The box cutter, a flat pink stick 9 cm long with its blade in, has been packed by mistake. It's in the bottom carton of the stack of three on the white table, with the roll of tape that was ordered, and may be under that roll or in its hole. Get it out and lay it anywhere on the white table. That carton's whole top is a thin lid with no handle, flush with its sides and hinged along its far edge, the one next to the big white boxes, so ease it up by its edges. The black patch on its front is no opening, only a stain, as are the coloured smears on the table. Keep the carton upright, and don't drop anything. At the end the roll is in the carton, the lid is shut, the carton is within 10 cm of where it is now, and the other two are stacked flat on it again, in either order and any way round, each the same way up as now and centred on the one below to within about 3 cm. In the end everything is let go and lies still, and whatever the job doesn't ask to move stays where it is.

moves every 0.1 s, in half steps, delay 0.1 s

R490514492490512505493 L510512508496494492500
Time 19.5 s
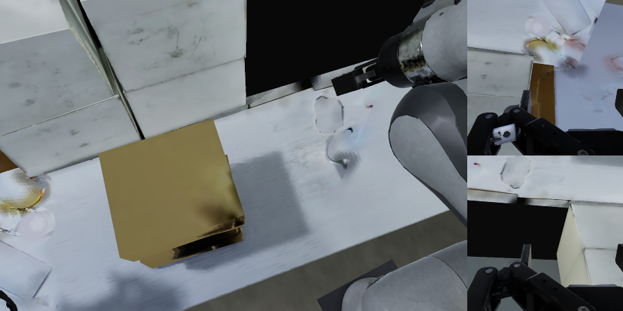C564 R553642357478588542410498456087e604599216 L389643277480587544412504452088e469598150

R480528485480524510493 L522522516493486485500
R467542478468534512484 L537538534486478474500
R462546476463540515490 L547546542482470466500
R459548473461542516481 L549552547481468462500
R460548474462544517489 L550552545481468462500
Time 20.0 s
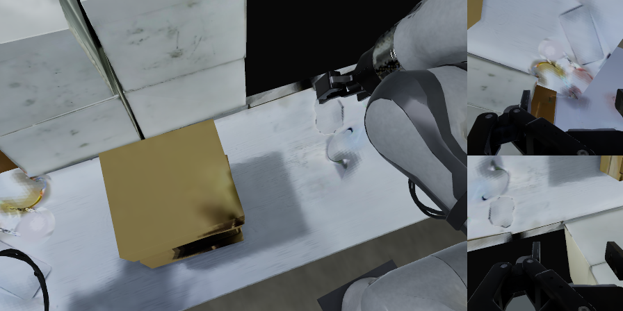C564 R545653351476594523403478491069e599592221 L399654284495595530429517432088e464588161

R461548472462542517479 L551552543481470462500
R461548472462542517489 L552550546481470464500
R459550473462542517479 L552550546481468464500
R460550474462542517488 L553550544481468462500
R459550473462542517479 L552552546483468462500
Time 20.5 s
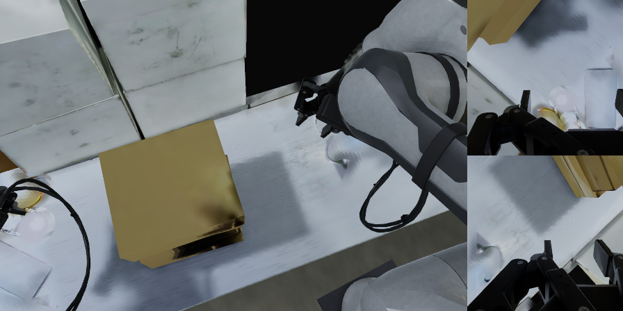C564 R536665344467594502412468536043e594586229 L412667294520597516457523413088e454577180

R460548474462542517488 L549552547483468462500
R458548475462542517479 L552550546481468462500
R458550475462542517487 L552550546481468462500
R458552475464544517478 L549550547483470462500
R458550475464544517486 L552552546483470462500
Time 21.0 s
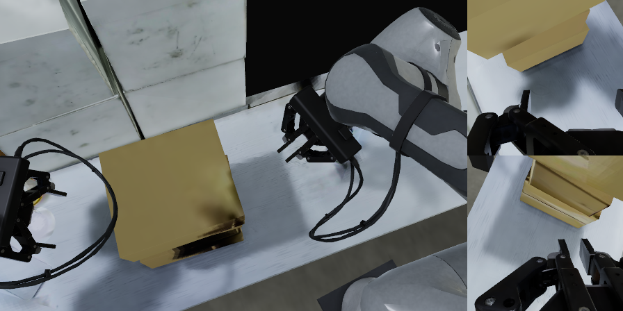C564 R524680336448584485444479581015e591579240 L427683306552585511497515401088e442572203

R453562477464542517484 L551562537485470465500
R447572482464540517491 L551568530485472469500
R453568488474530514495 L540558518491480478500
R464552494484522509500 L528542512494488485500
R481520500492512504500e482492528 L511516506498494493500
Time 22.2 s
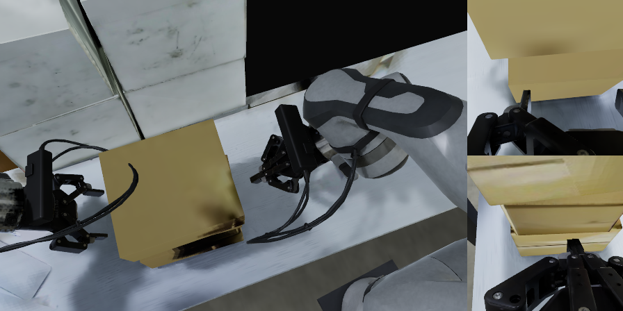C564 R511696330431571483477500597000e586573257 L440699313570570515521500402088e435574222

R462526487 L544526501499498502500
R463526491500498500500 L539526503
R472514496 L528512504
R480506497 L521504505
R482498498 L515498505
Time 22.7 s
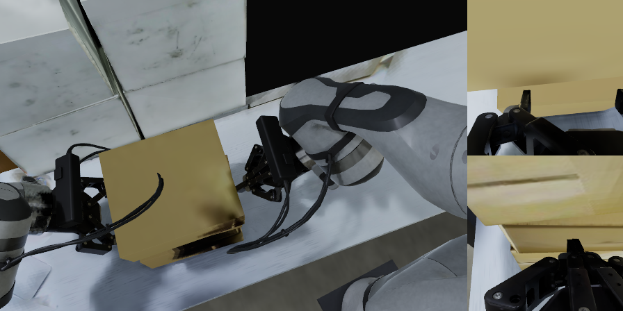C564 R503701328432571482475500597000e583572262 L449703313569571515522500402088e437574223

R477494494 L521496505
R475492493 L526492505
R472490490 L530490506
R472482490 L530484504
R474476489 L530476504
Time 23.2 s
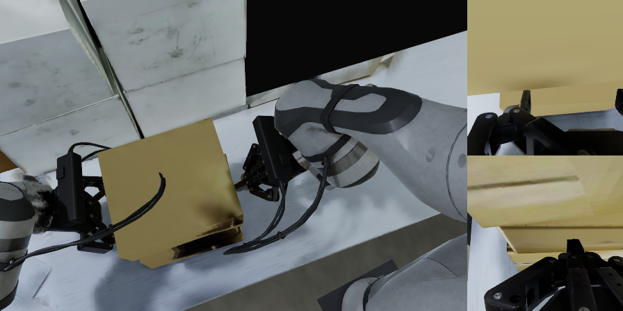C564 R503701328433572484476499597000e583573262 L449704314567572516523501403088e437574222

R475462487499496504500 L531462502
R476452485496496505500 L531454502500502494500
R476450483496496505500 L532454500498502493500
R476454483496496505500 L532458500498502493500
R476470485496496505500 L531472502
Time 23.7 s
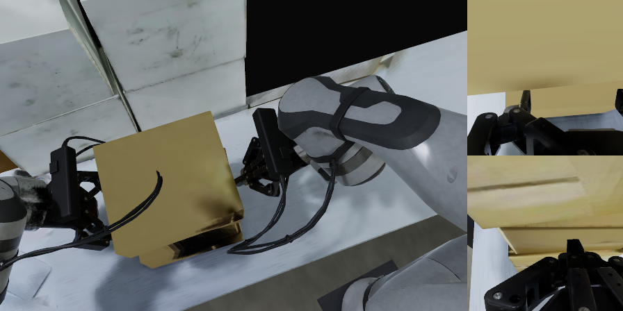C564 R503694329433572485476499597000e586574256 L449696314567572517523501403088e439573217

R476480485496496505500 L531482502
R476488485494496504500 L531490502
R476488485496496505500 L530490504
R476486485496496505500 L530490504
R475486487497496503500 L530490504
R475486487497496503500 L530490504
R475486487496496505500 L530490504
R475486487496496505500 L530490504
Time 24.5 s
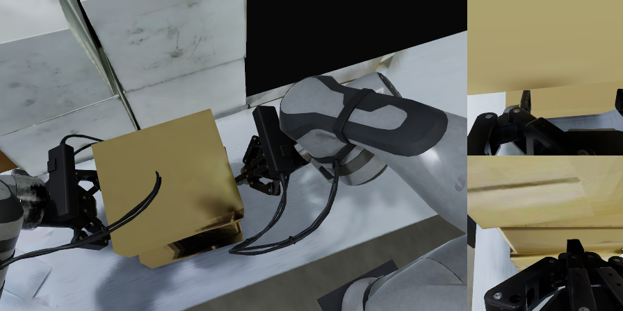C564 R503693329433572484476499597000e587574254 L449695314567572517523501403088e439573216

R475486487496496505500 L530490504
R475486487496496505500 L530490504
R475486487496496505500 L530490504
R475486487496496505500 L530490504
R482486492496496505500 L554490515
R486486497496496505500 L576490524
R516484514496496505500 L607488539
R537480521495494507500 L627486548498502493500
R560478534495492507500 L651484559498502493500
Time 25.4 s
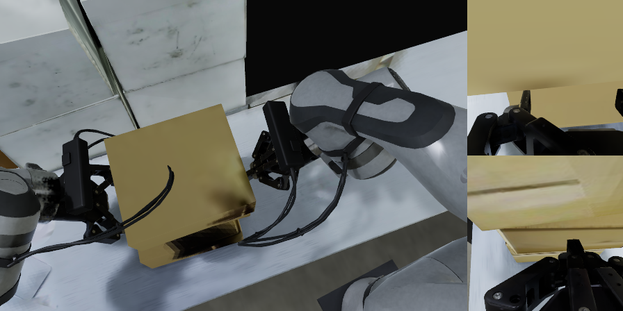C564 R512694334433573486477498597000e586574255 L458695319567572517524501403088e440574219

R568480536495492507500 L659486561500502494500
R567482538494492506500 L658486563500502494500
R568482536494492506500 L658484563498502493500
R568484536494492506500 L658482563498502493500
R567484538494494506500 L656482563500500494500
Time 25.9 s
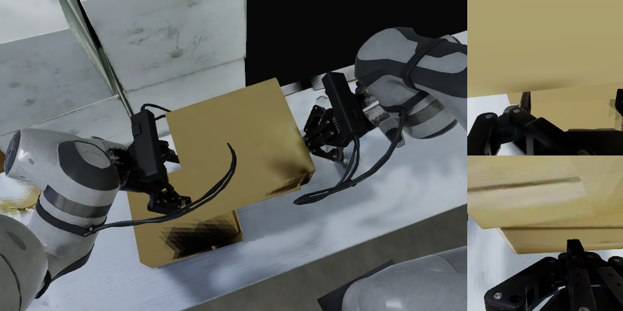C564 R537692347434573485476498597000e586573262 L483696332567573517524501403088e444576228

R563492537493494508500 L654486562500500494500
R562496536495492509500 L650488561500502494500
R555510532495492507500 L645500559500502494500
R551520530494494506500 L642510555500500494500
R543536528493494508500 L633526550500500494500
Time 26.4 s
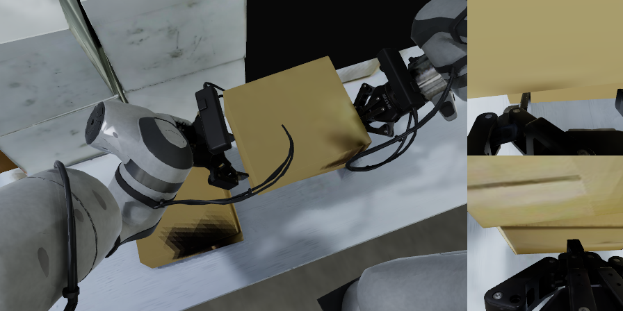C564 R563695361434574484475498597000e586573279 L509699346566573518525501403088e449582242

R539544528495494509500 L628530553501502492500
R533554526495494509500 L622540551501502492500
R528558524495494509500 L617546547500500494500
R523562521495494509500 L612548543500500494500
R518562521495496509500 L608548542500500494500
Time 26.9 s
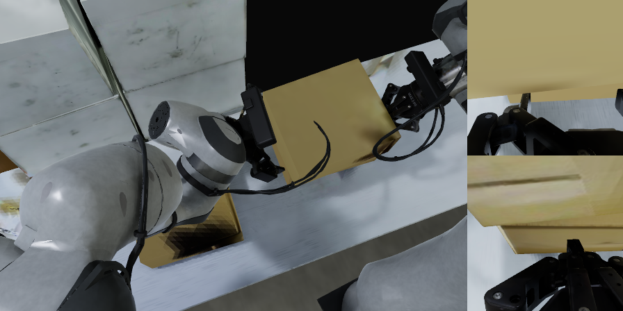C564 R585712372435574482473499596000e586580305 L531717357566573517526500403088e456597261

R495554507494496511500 L582540531501502492500
R473550497496496511500 L563534520503502492500
R463532489497496509500 L539516509503500492500
R467522491495498509500 L534504505503500492500
R474512491495498509500 L530494504501500492500
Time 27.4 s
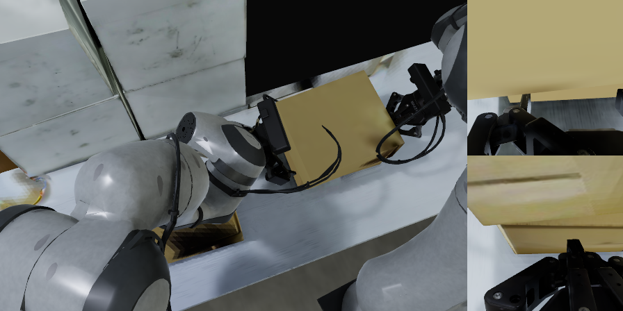C564 R591725376435574482473499596000e587588320 L537730360566573518526500403088e459608269

R476514490497496509500 L525502502500502494500
R480508491497496508500 L515504499
R485502495495498507500 L508504496
R506496500496498505500 L487500489
R527492507 L467494484
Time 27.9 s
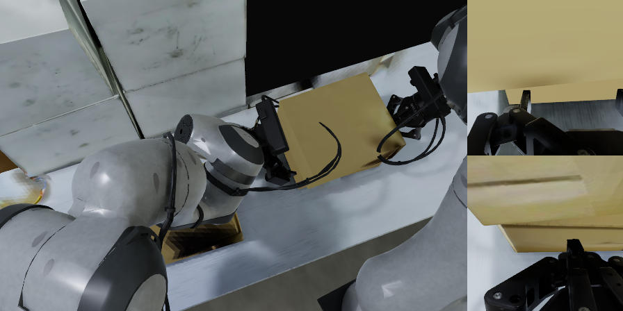C564 R591727375433571480472500596000e588591323 L537730359568571517525499403088e458608270

R529494508 L470490488
R514500503 L489492496
R497506497 L506500500
R498506499 L502504501
R504504499
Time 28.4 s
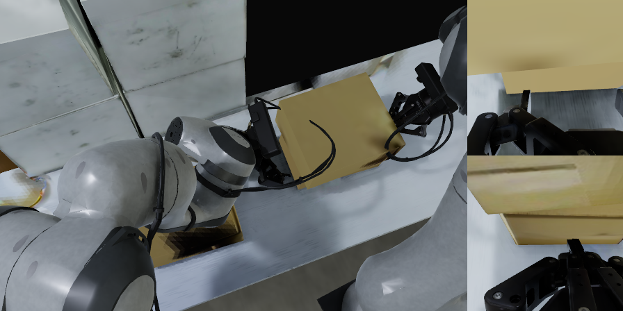C564 R594726376432570479471500596000e590592324 L533729358569571517525499403088e456606269

R504502499
hold
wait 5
R506472502 L491480497501504503500
R513446505 L481460493502508505500
R512396502503490497500 L462424487504514508500
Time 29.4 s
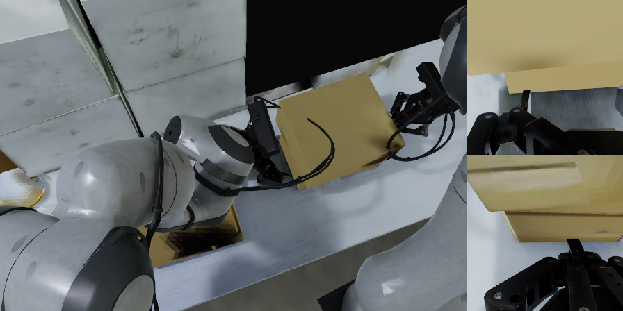C564 R596722377433571479471500596000e589589320 L532726358568571516522501402088e455603266

R509374499508478494500 L450406479502518511500
R499366496510472491500 L441404473502520513500
R496374492510470491500 L440412471504522514500
R479400476510466489514 L435436461506526515500
R463418466512464489506 L428452452507528517500
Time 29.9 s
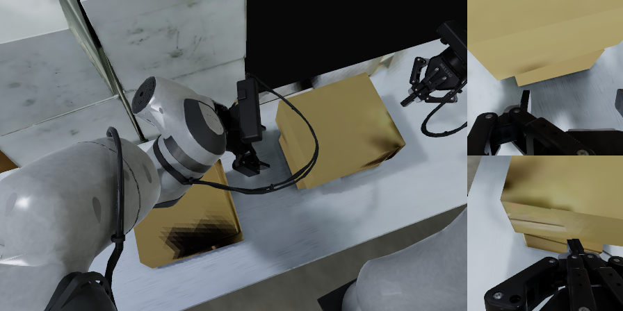C564 R596689376445578470446494584002e587578300 L517702352563578507501508400088e451589252

R434456441515462488515 L416476437507532522500
R419480428515462486506 L412490429509536522500
R406500417515460486522 L408502424509538522500
R402502415517460487513 L405504425509538522500
R404504416517462487525 L406502423509538524500
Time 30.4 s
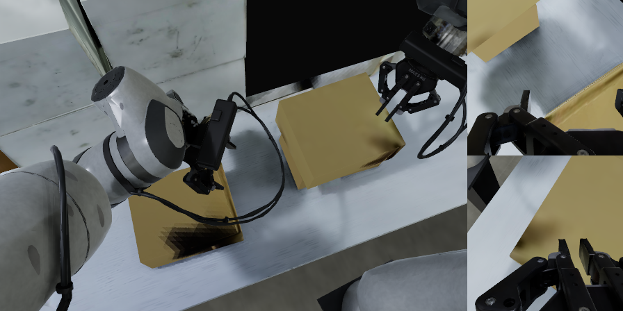C564 R576683360465587465420491559022e586573276 L497700337549587497469514406088e448580239

R403504413518462485516 L408502424509538524500
R404502416517460487526 L408502424511540523500
R404502418517460487520 L405504425511540523500
R405502419517462487524 L405502425511538523500
R404502418517462487515 L407502426511538523500
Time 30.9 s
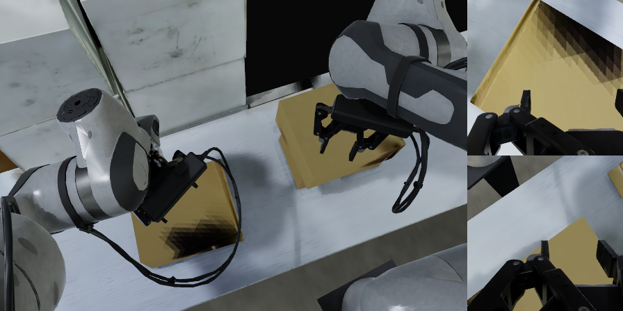C564 R547683335491595471402496518056e589575250 L470700315525597491430511429088e446574220

R405506420515462486524 L407502426511538523500
R408510424515464486517 L405504425511538523500
R427536443514468490516 L405504427511538523500
R447560456513472492507 L407504427511536523500
R477598481508480494507 L418528442509526518500
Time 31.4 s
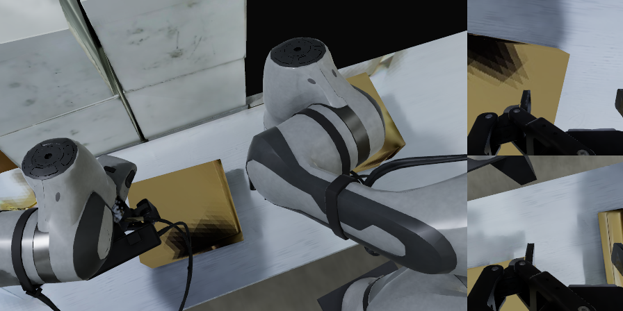C564 R526690318509598484402507484087e591577245 L446701296502600496408500460088e445572202

R487618494508484494500 L428552456507516511500
R499604504505490498500 L450562479502508505500
R499576504505492498500 L467552491
R499530504 L489524502
R501510503 L496508501
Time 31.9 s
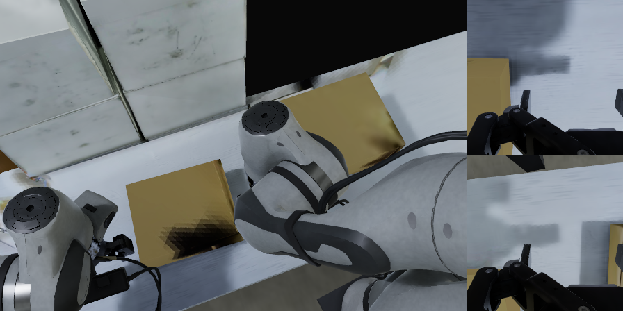C564 R525711317513598489404510474087e582573256 L435713290497600498406496467088e445572200

R501496503 L498496499
R504498501
hold
hold
hold
hold
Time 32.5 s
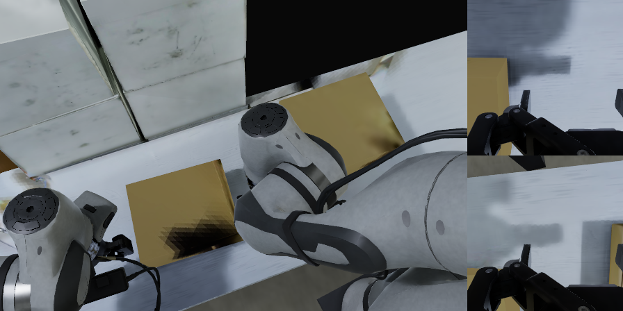C564 R525712317514598489404510474087e581573258 L434713290497600498406496467088e445572203

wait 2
R498518495 L507518498
R496538492 L511538498
R487546494 L518548502
R480540495 L520540509
R478520497 L519518511
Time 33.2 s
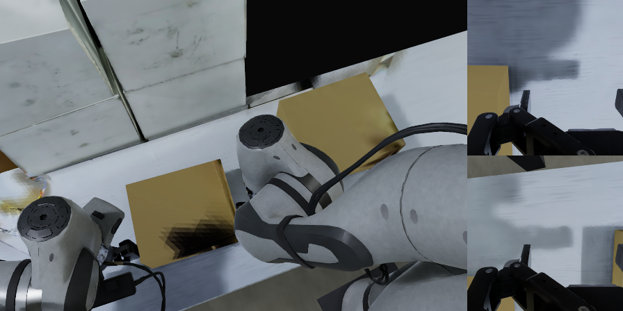C564 R523719315514598489404511474087e577572262 L437721290497600498406496467088e444572208

R479508495 L520506509
R480500495 L518502508
R481502493 L519502507
R487498495 L514498507
R484494497 L514494507
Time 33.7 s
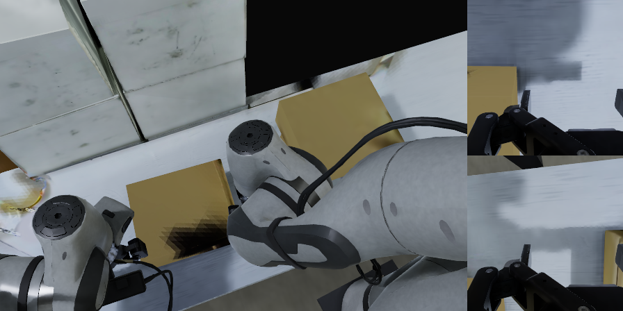C564 R521720315514598489404511475087e575572264 L440721291496600498406496467087e444572209

R484478497 L514478507
R484460499 L514460509
R482440502 L512440513
R482434504 L514434515
R479430512 L512432521
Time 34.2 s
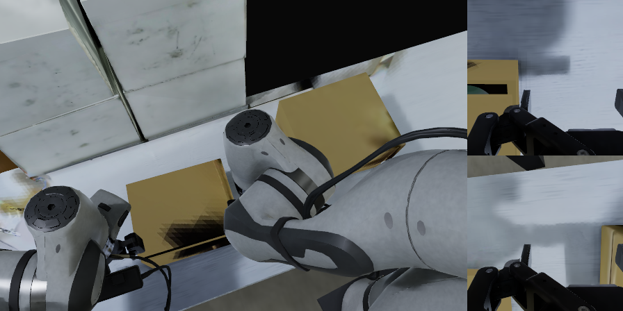C564 R520709316515598490404512475087e580573258 L439710292495600498406495467087e445572202

R478432516 L510432527
R480446516 L508446526
R481460512 L509460522
R501482509 L495484507
R518494508 L482494498
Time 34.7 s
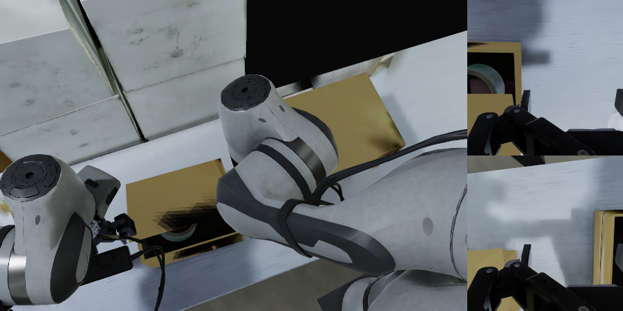C564 R519698320515598490404512475087e584574253 L438699296496600498406495467087e446572195

R520500505 L483502494
R508502503 L492502497
R496500501 L504500501
hold
hold
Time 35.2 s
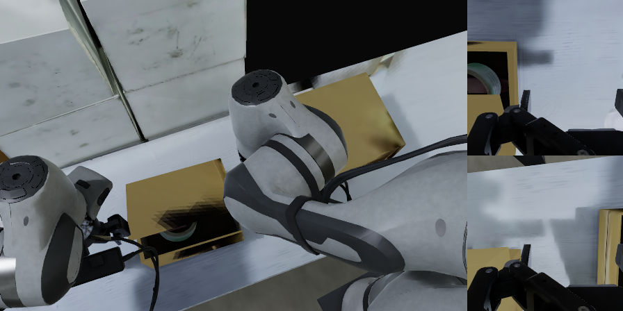C564 R522697321514598489404511475087e588576248 L435698295496600498406496467087e446573194

hold
R500512477509496511500 L488490515504500499500
R501522456517492523500 L478480528506502500500
R499528441523494525500 L465468541506502500500
R487526447521496518500 L461466546506502500500
R450512472518498510500 L458464549508502501500
R429504490519500507500 L457466544508502501500
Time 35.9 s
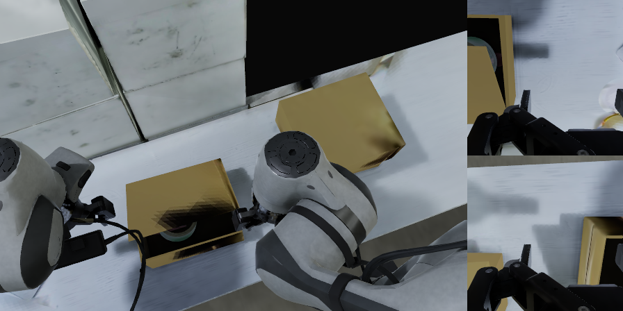C564 R518702310499600506405500470087e599581238 L428691304496600505405498468087e445572195

R424476524519502507500 L459466545508504503500
R430456550521502507500 L460466548506504502500
R451438561512500502500 L460466549508502501500
R461440550 L458466549508502501500
R464438562 L463472540506502500500
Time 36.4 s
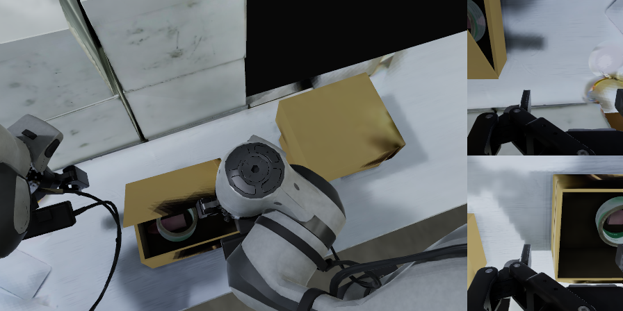C564 R501691320494598520404500470087e590578242 L416680318495599514405499470087e443572200

R459438577 L470476536504502499500
R457454587 L486488521
R454462590 L498498506
R460476586 L503504499
R462486578
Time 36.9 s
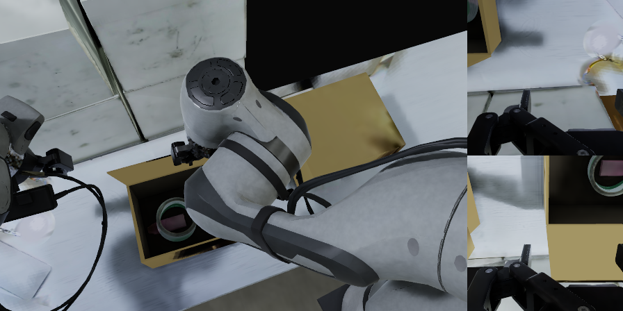C564 R489679342494598520404500470087e578574254 L412677322495599516404500470087e442572202

R473496559
R480500546
R482506502501490498491
R479514469499478497491
R466526433498460495474
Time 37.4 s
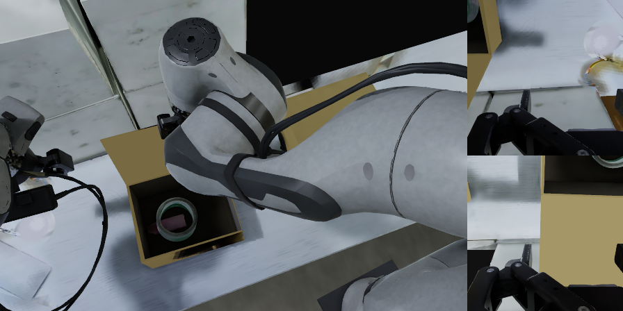C564 R483680348494598518407502462077e572573265 L412677322495599516404500470087e442572202

R458532420498448495481
R450538411496446494463
R452538412494444494473
R460536427494444494470
R466536440496444494479
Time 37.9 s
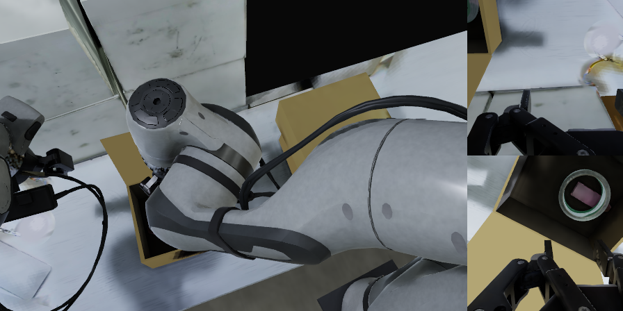C564 R472689327493599512435505424042e570573266 L412677322495599516404500470087e442572202

R480538467496444494486
R488538485496444494500
R497536503496446492500
R499536502494444492500
R498538499494444492500
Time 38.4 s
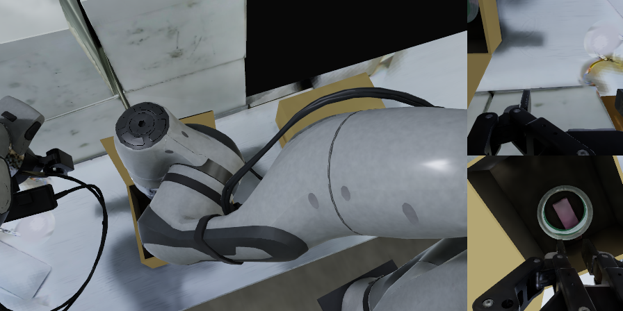C564 R469699320495600505485504401023e565573274 L412677322495599516404500470087e442572202

R499538502494444494500
R499532502496452494500
R499526504498460495500
R499512504499478497500
hold
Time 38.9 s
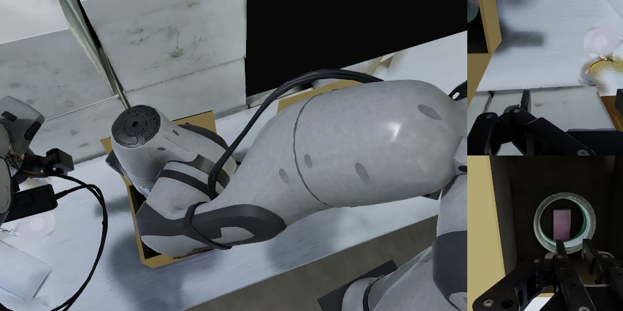C564 R469708320500600500529500404023e559575281 L412677322495599516404500470087e442572202

R502496501
hold
hold
hold
hold
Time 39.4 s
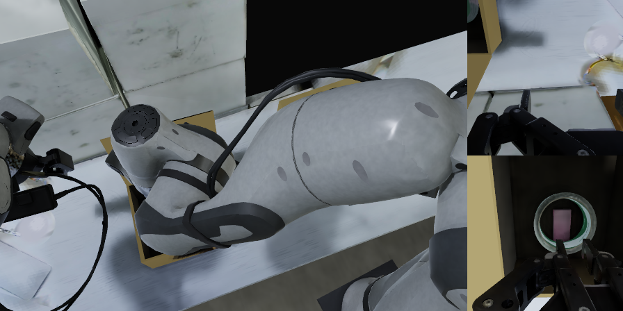C564 R469707320500600500530500404023e558576283 L412677322495599516404500470087e442572202

hold
R500530500
R500558500
R497578501
R495572502
R495536502
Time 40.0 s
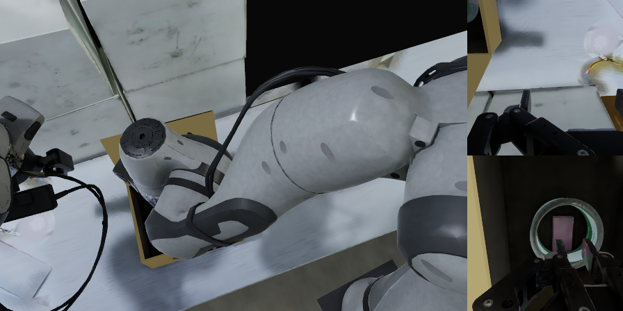C564 R469719320500600499530499405023e554578288 L412677322495599516404500470087e442572202

R496510501
R497494501
hold
hold
hold
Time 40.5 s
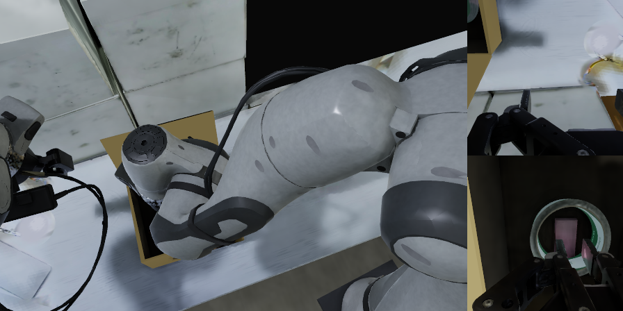C564 R469722320500600500530500404023e551580292 L412677322495599516404500470087e442572202

hold
R498534499
R498568499
R496566501
R494534506
R496498505503498499539
R500498500503498499539
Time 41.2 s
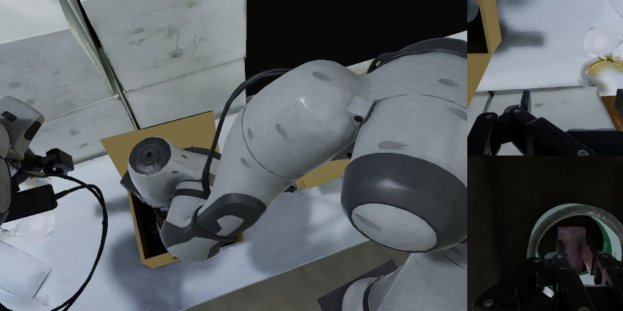C564 R468732320500600499530499405025e546584297 L412677322495599516404500470087e442572202

R501498503502500501536
R501498503500500500527
R502490501500500500518
R500482500500500500514
R500484500500500500514
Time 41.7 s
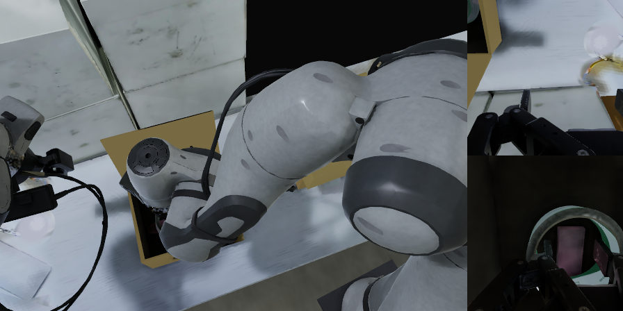C564 R468730320500600500530500405048e546583296 L412677322495599516404500470087e442572202

R501494498500500500514
R500502500500500500514
R500500500500500500514
R499500502500500500514
R523500508500500500514
R545500516500500500514
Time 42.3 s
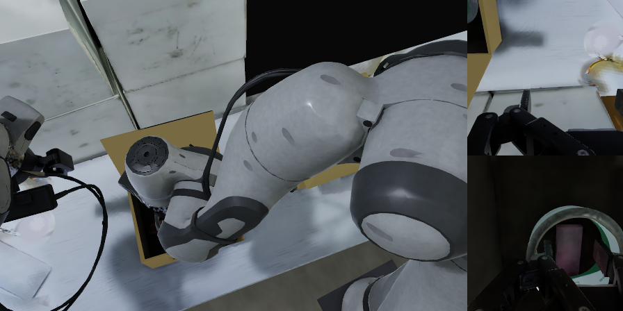C564 R470730320501600500530500405048e549582295 L412677322495599516404500470087e442572202

R571498522499500502514
R577496522499500502514
R560508517499500502514
R538518511500498500514
R515522505500498500514
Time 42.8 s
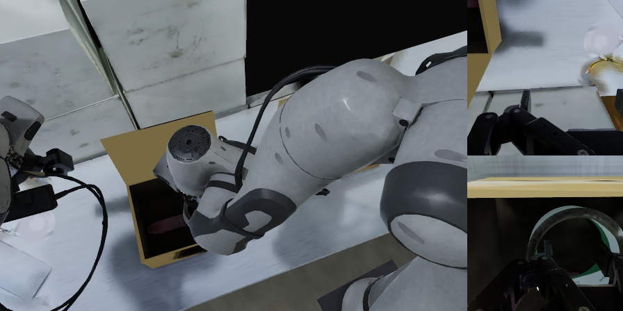C564 R485731325500600500530500404048e554579293 L412677322495599516404500470087e442572202

R505520504500500500514
R500512500500500500488
R502510501500500500488
R504506501500500500488
R504506501
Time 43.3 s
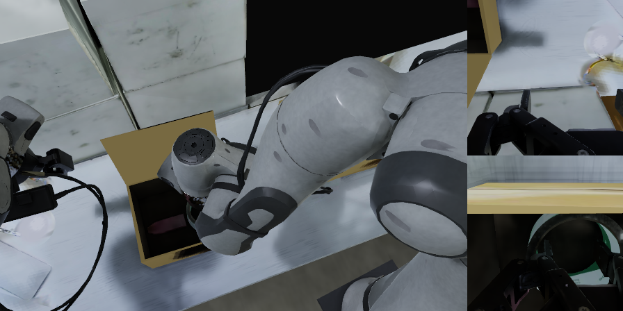C564 R486734326500600500530500405040e553580295 L412677322495599516404500470087e442572202

hold
hold
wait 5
R500470500
R501442498
R481418489
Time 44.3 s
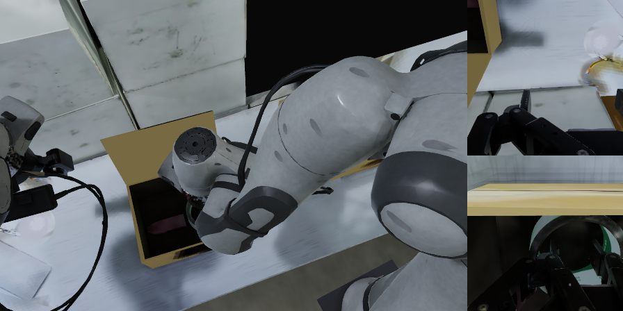C564 R486731326500600500530500405036e554579294 L412677322495599516404500470087e442572202

R461418478
R418436467498500499510
R394450465498500499510
R406470467499502497512
R433480481
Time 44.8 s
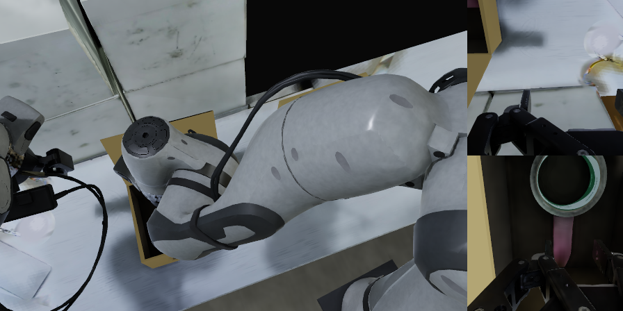C564 R465713318500600500530500405047e556577285 L412677322495599516404500470087e442572202

R474490495
R493496495
R507500498
hold
hold
